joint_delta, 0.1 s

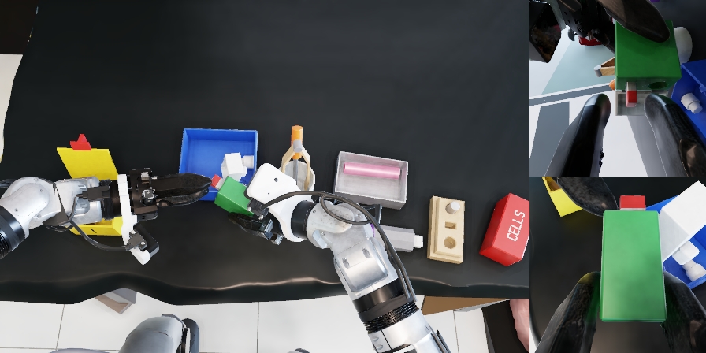R joints -40 -33 39 4 25 32 42, 300 22 93, 19 82 -55, 97 -25 -5, 30. L joints -33 58 -49 17 52 -39 27, 298 81 129, 44 -87 -21, -1 23 -97, 23. Camera 91 -61 740, 37 9 -92, 24 -97 0

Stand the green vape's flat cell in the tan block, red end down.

R500500500500500500500488 L479498495541502465511499
